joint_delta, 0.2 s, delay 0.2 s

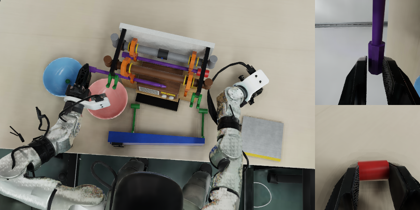R joints -69 -20 61 80 102 -2 -43, 436 -287 12, 54 -64 -55, -77 -64 0, 31. L joints -44 90 -68 -21 -4 26 35, 363 233 153, 99 -12 -3, -3 1 -100, 17. Camera 77 -5 940, 26 3 -97, 13 -99 0

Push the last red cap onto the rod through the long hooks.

R500500500500500500500487 L493485498462508544496484
